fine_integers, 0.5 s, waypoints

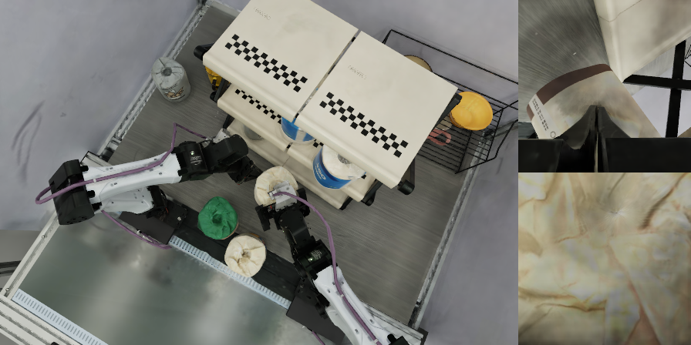R 184 -39 95, 52 62 -59, 77 -63 2, 91. L 234 55 137, 41 -40 -82, 80 -27 54, 0. Camera 70 -35 988, 19 10 -98, 47 -88 0
18386,-3945,9462,-22671,-10837,-11583,9105,23408,5468,13689,21181,14005,1723,0

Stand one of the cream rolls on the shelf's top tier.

16752,-1341,25882,-20617,-10294,-12838,8990,18738,4631,30722,19587,10627,274,0
